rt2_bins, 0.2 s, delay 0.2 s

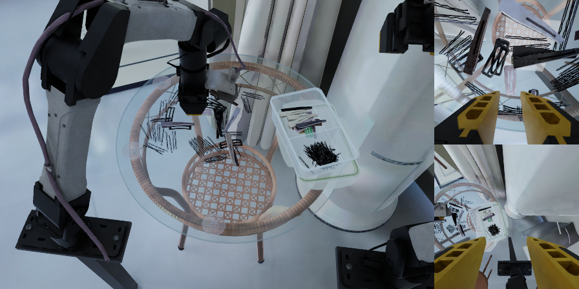R 275 -255 309, 46 -2 -89, 2 -100 3, 60. L 340 120 32, -1 1 -100, -99 -11 1, 31. Camera -199 1 695, 54 7 -84, 12 -99 0

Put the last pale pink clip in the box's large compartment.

0 128 128 128 128 128 128 92 128 128 124 128 128 128 172
